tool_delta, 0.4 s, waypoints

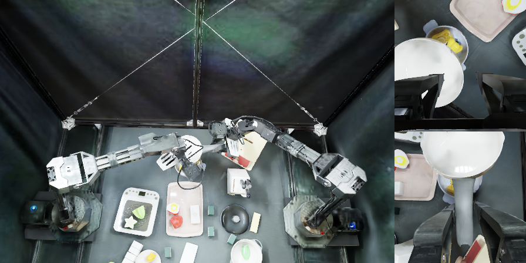R 88 1075 451, -68 73 -8, -8 3 100, 23. L -48 1066 402, 4 99 9, -77 9 -63, 45. Camera 1260, 2 90 44, 100 -2 0

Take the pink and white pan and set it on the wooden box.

R487501487498501503477 L499515449500500500501
